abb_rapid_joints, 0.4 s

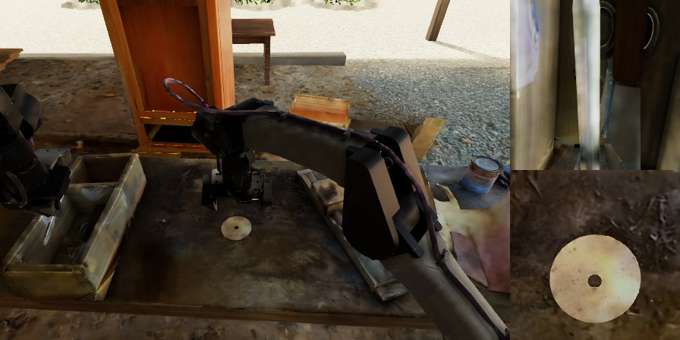R joints 44 146 138 -71 6 41, 395 53 76, 21 6 -98, 5 -100 -5, 89. L joints 13 91 73 -59 -2 7, 319 391 143, 19 9 -98, 12 -99 -6, 9. Camera -83 13 558, 78 0 -62, 0 -100 0
T_ROB_R: MoveAbsJ [44.4,145.8,137.9,-71.0,6.2,41.3], vmax, fine, tool0;
T_ROB_R: g_MoveTo 88.5;
T_ROB_L: MoveAbsJ [13.1,91.3,72.7,-59.2,-2.5,6.6], vmax, fine, tool0;
T_ROB_L: g_MoveTo 8.7;

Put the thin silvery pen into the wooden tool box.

T_ROB_R: MoveAbsJ [44.6,146.2,138.6,-71.7,6.2,41.6], vmax, fine, tool0;
T_ROB_L: MoveAbsJ [13.6,90.3,71.6,-55.0,-0.3,12.9], vmax, fine, tool0;
T_ROB_L: g_MoveTo 0.0;
